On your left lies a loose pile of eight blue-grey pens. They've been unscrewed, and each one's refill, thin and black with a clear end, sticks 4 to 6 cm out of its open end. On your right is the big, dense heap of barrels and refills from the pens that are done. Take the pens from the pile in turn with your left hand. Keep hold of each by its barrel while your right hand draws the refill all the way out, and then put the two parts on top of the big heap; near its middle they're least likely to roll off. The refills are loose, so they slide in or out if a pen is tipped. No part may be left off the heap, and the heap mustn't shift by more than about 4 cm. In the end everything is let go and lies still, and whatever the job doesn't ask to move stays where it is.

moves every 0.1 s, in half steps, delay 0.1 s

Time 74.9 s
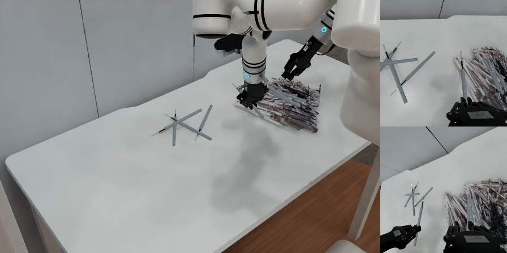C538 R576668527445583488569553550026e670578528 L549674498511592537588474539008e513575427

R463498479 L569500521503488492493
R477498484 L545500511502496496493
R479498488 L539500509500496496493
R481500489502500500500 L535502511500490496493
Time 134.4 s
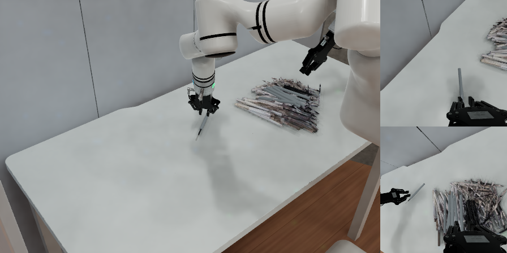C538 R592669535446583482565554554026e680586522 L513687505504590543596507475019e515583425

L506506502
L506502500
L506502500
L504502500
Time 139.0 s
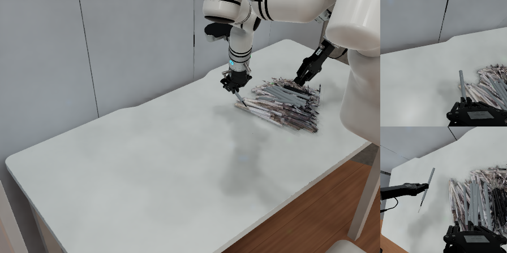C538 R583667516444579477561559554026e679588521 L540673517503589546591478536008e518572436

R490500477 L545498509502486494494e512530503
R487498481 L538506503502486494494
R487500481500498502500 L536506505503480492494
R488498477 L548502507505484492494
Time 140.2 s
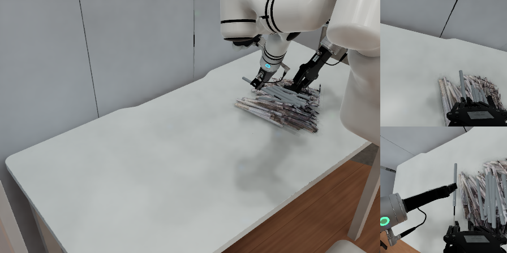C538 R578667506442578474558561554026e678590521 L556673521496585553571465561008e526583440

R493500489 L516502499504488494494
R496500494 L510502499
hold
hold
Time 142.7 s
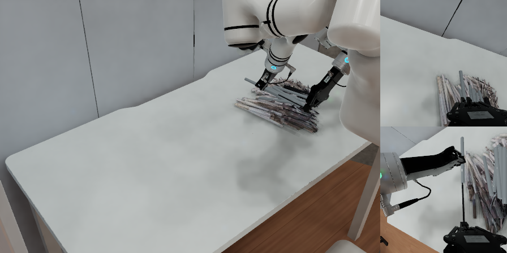C538 R585674489442577473557562554003e685596513 L558673521496584554567462564008e528585440

R529502492502500498498e526502480 L504500502
R532502502502500496498 L508500505498500502494
R536502529504502494498 L517500509
R539504547505502492498 L525500512
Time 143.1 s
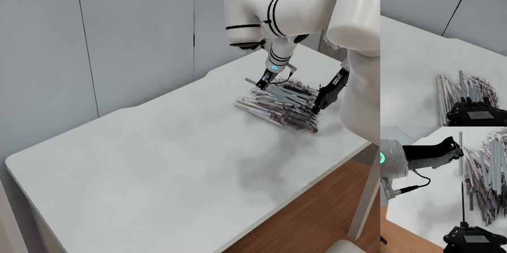C538 R591674490443578474558560555003e689595511 L559673522495584554567463564008e530585441

R536506563505504492498 L531502514498500502494
R529506570507504492498 L531502516
R521506574507502492498 L537502517498502502494
R519508574505502492498 L537504517
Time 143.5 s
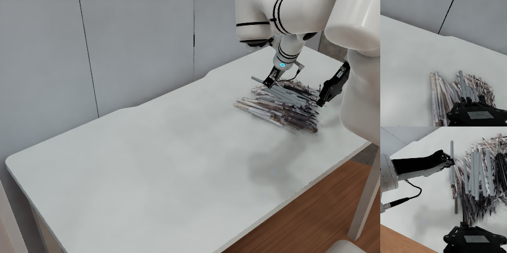C538 R597675502447582477561555557003e690590514 L565674525494585553567465565008e536585445

R515508575505504492498e489494511 L537504517498500502494
R513508573505504492498e487498511 L537504517e542488529
R507510569504502494498 L537506517498502504494e544486527
R505512569504502494498 L535504519
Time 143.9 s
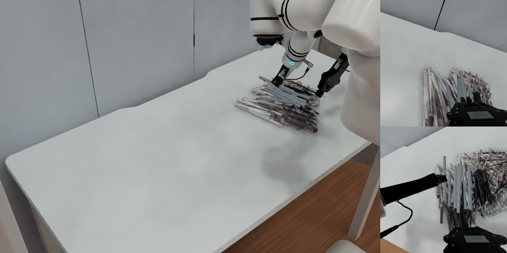C538 R599677516451585481564550558003e688588516 L572675529492585551568467566008e543585450

R501506542 L525502510
R500506534500502496498 L522504508
R499510536500500496498 L517506511
R499510542502502496498 L521508510498500502494e531488514
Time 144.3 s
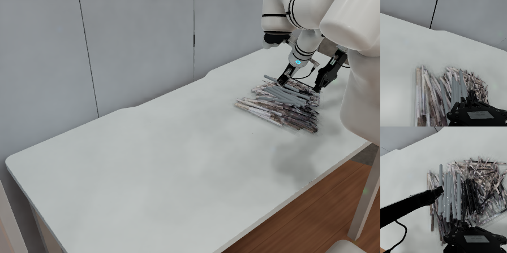C538 R600679525453587483566547558003e684588519 L576676531492585551568467565008e549584452

R498506526 L516506505e525484514
R499506520502502498498 L514502507
R499508518 L510506507
R499510518502500496498 L510508505
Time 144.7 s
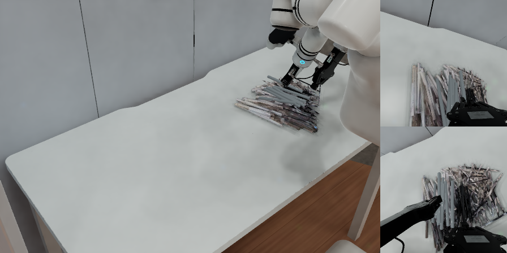C538 R599681530454587485568546558003e681588520 L578677532491586551568468566008e554583454

R499510516 L512506503
R499508514 L510504503e518488507
R501510510502502496498 L508508503498502502494e520488507
R499512508 L506508506
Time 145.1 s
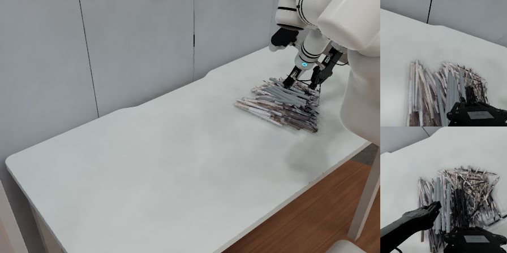C538 R600683533456589486570543557003e679589521 L580679533491586550569469566008e557583455

R498508504 L504508502
R500506502 L506504500
hold
hold
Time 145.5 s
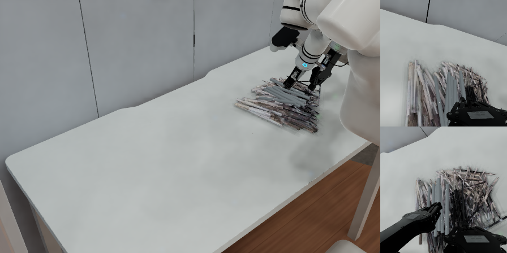C538 R599684533456589486569543558003e679589521 L581680533491586550569469566008e559583455

hold
hold
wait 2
R500500500502500498514 L500500500500500500514
R500500500502500500508 L500500500500500500507
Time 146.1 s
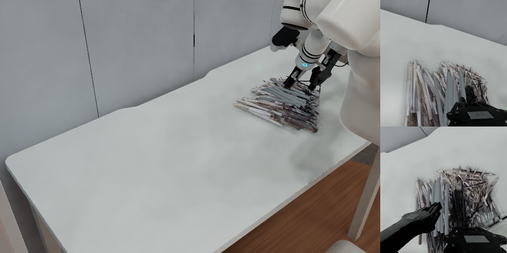C538 R599684533457589487570542558005e679589521 L581680533491586550569469566009e558582455

R502482500500498500505 L496486496
R510468505 L493470491
R518452507500500500530 L477460488500498502526
R525444508500502500530 L465460483502498502526
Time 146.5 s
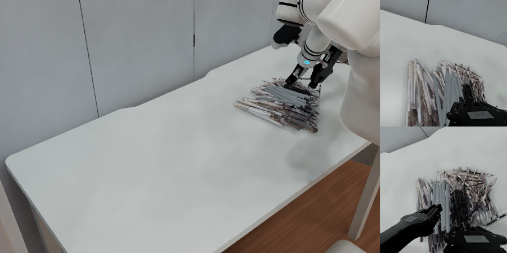C538 R600678534457589486569543559020e681585521 L581675531492587549569469566023e554579456

R539442509500502498520 L461462479502500502517e448460498
R543448509502500498505 L460468477e452462497
R532468506 L471476488
R528476504 L471478484
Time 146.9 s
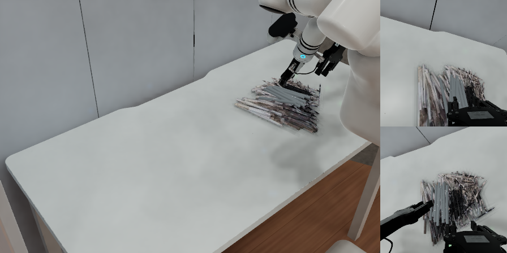C538 R607668535457589487569542558040e687579521 L576669527492586550569469565040e545573455

R530472502 L466476471
R526478504 L464480475
R516490501 L471488486
R508496499 L481492489
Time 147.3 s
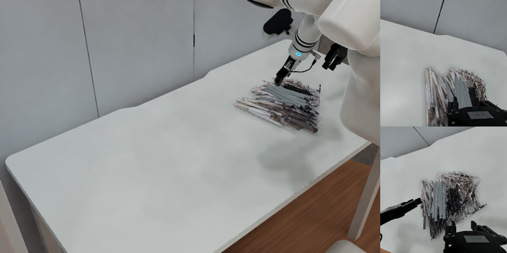C538 R611664536457589487569542558040e690575520 L571666522491586550569469565040e539570453

R506496498 L483492489e481506489
R506496498 L483494491e481508489
R502496498 L485496491
L487494489
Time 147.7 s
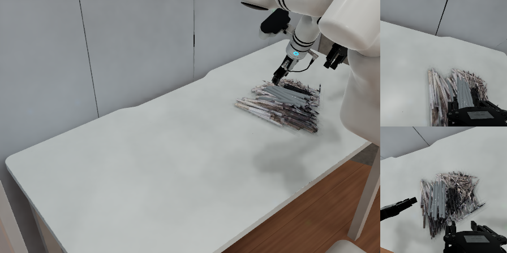C538 R612664536457589487569542559040e691575520 L569664520491586550569469565040e536571452

L488494493
L490498497
L492500499
L494500500
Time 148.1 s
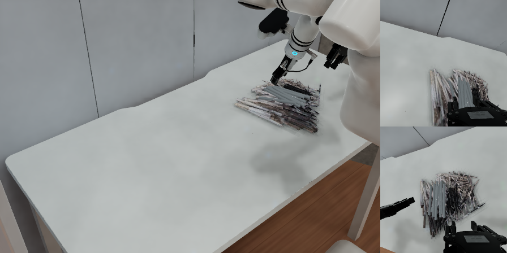C538 R612664536457589487569542558040e691574520 L568664519491586550569469565040e535570451

L496500500
hold
hold
hold
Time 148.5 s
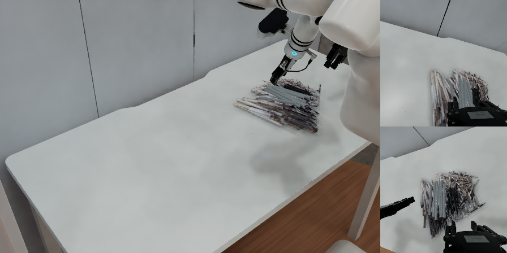C538 R612664536457589487570542558040e691574520 L568664519491586550569469565040e535570451

hold
hold
hold
hold
